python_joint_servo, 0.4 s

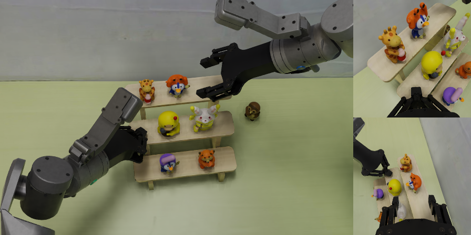R joints 55 22 -51 -60 16 25 62, 549 5 217, 14 75 -64, 98 -18 0, 55. L joints -5 21 13 -96 -2 39 -34, 499 123 108, 61 -51 -61, -65 -76 -1, 0. Camera 121 75 905, 46 -2 -89, -4 -100 0
right.servo_j([0.962, 0.378, -0.894, -1.056, 0.273, 0.432, 1.074])
right.gripper.move(0.055)
left.servo_j([-0.086, 0.364, 0.219, -1.683, -0.029, 0.686, -0.593])
left.gripper.move(0.000)

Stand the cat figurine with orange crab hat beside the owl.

right.servo_j([0.980, 0.334, -0.909, -0.990, 0.267, 0.402, 1.074])
left.servo_j([-0.087, 0.366, 0.220, -1.683, -0.028, 0.701, -0.595])
